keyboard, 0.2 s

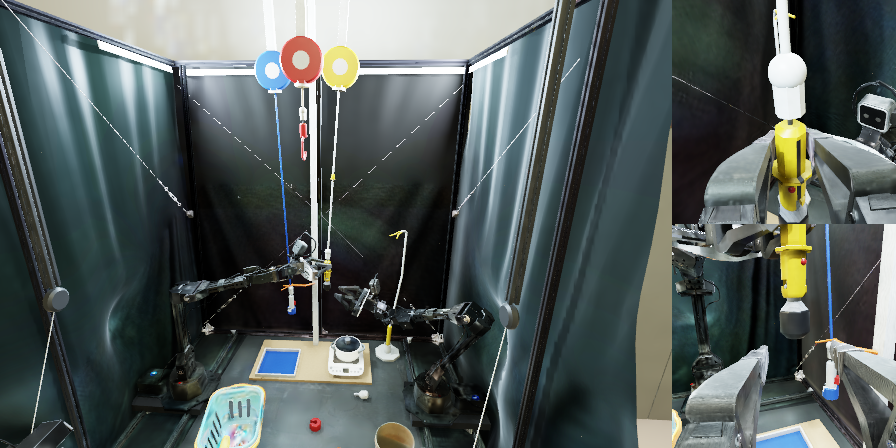R 16 618 1150, -89 -34 30, 32 -2 95, 49. L -29 509 1166, 88 0 48, 48 3 -88, 20. Camera 1026, 0 28 96, 100 -1 0

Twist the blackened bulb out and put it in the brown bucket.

R> a15 r5 w4 e1 j1 L> x20
